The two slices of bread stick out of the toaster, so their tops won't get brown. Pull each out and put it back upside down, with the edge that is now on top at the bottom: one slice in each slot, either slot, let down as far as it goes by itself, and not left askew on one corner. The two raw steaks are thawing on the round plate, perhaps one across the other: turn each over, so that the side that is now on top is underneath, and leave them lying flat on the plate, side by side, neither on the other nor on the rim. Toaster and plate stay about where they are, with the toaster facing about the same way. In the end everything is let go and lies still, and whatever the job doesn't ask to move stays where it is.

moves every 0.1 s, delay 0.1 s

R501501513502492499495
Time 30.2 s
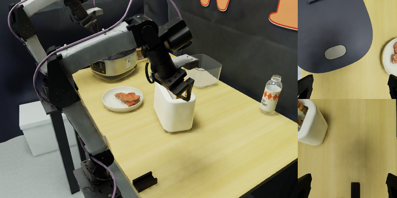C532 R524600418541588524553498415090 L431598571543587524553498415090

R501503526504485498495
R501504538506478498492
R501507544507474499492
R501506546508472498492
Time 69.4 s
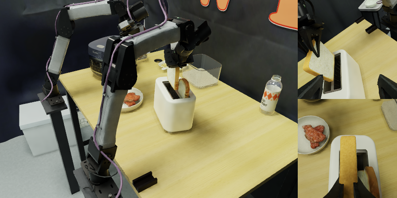C532 R525604480485572568597499522008 L490593498531542415410542489065

hold
R499498499
R500498500
R500498500
R500498500
R500498500
R500498500
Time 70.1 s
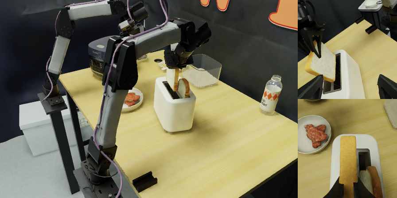C532 R525605480484572568597501523008 L490593498530542414410542489065

R500498500
R500498500
R500498500
R501501499
R502504499
R502507499
R502510499
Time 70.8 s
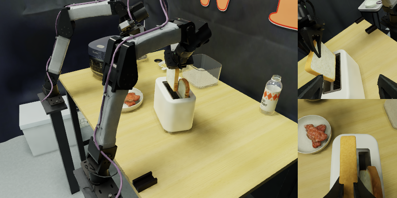C532 R525606480483572567597501523008 L490593498530542414410542489065

R502511500
R502510501
R502510501502500497500
R502510501503500497500
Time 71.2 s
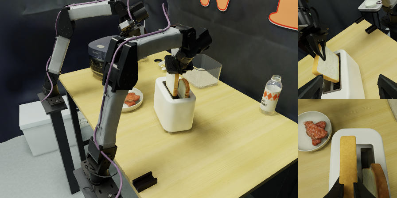C532 R525613480482573566597504523008 L490593498530542414410542489065

R502513501503500496500
R501513501504500495500
R502512501505500495500
R502509501505500494500
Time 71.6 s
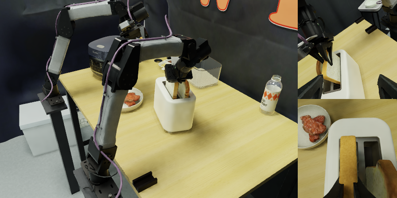C532 R524623479480573565597506523008 L490593498530542414410542489065

R503505502505500494500
R503497502505500494500
R503494502505500494500
R502494501504500494500
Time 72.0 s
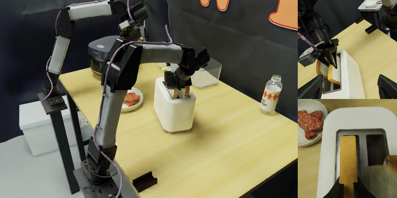C532 R525628480481573566597505523008 L490593498530542414410542489065

R500496500504500495500
R500496500503500496500
R500493500503500496500
R500493500503500496500
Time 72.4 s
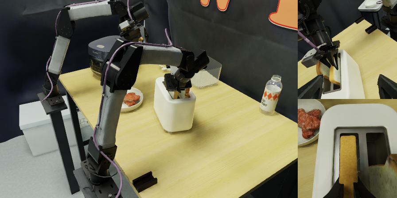C532 R525630480482573566597504523008 L490593498530542414410542489065

R499496499503500496500
R499498499503500496500
R499497499502500497500
R499497500
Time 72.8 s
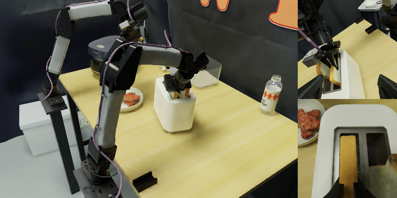C532 R525630480482572568597502523008 L490593498530542414410542489065

R500497500
R500497500
R500498499
R499498499
R499498499
R500498499
R500497499
R499497499
R499498499
R500498499
R499498499
R499498499500500498524
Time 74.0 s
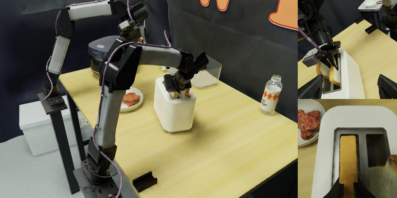C532 R525630480482571568597502523008 L490593498530542414410542489065

R500498499500500498524
R499498499500501498515
R499498499
R499497499
